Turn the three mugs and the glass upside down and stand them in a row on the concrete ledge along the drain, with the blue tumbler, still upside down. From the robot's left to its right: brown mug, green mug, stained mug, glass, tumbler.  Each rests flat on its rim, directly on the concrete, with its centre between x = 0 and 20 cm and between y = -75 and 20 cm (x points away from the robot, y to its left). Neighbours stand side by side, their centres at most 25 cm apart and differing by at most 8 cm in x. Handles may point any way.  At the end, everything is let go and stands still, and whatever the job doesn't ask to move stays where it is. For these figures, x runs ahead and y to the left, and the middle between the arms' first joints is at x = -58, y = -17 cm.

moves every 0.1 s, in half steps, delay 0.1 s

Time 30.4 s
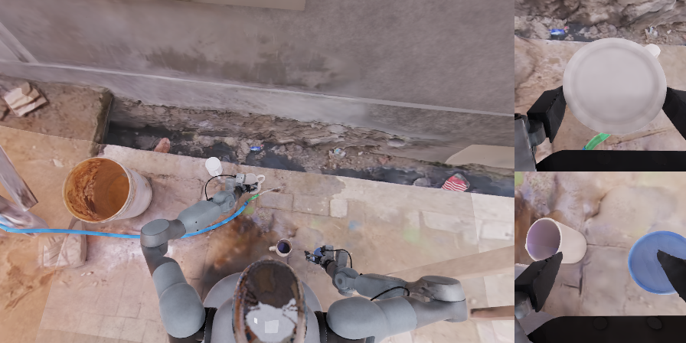C566 R566868302476584548595530496092e637732248 L489858398538571560592476470081e405756298

R525512475500500468500 L492516535514498530490
R523512473499500478500 L491518539511498525490
R525514473500500486500 L491520539508498517490
R529514476500500488500 L484518536506498513490
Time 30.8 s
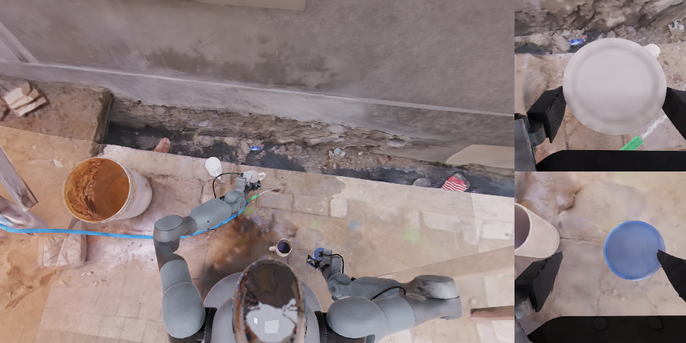C566 R572870298493586550599510496092e636735250 L491862403525571566595495469081e415759302

R524514481499500490500 L482514533505498509490
R520510485499502492500 L485510528505498509490
R517508488499502492500 L487508522505498507490
R517508488499500494500 L488506520505498505490
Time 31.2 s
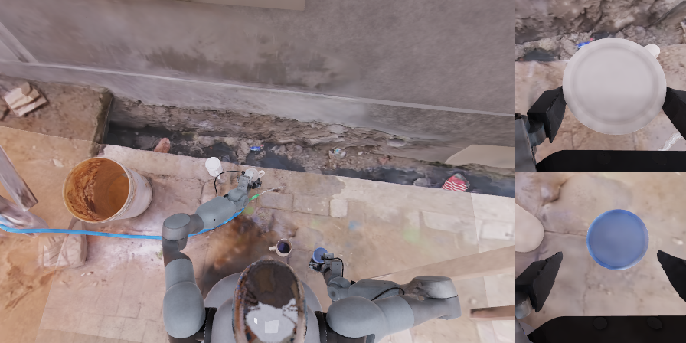C566 R576871295499587550600504496092e636737249 L490865408520571568595502470081e421760304

R515508490499500494500 L486506520503498506490
R519508490499500494500 L488508518503500508490
R515508490501500494500 L490506517503500508490
R511506493 L490502513
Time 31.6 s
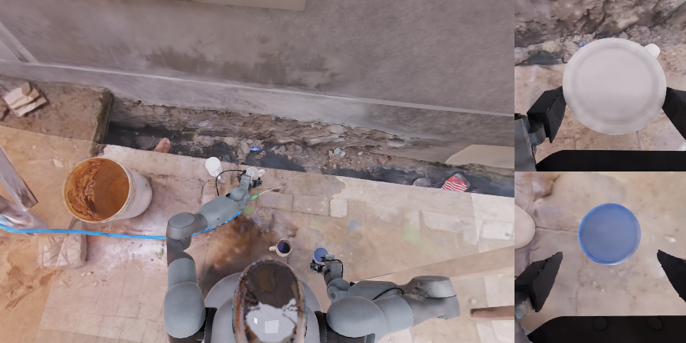C566 R578872294502587550600500496092e635737250 L490867410518571569595506470081e424761305

R505504493 L489498509
R506502497 L487498508
R506502497 L489498507
R506502497 L489498507
R506502497 L489496507
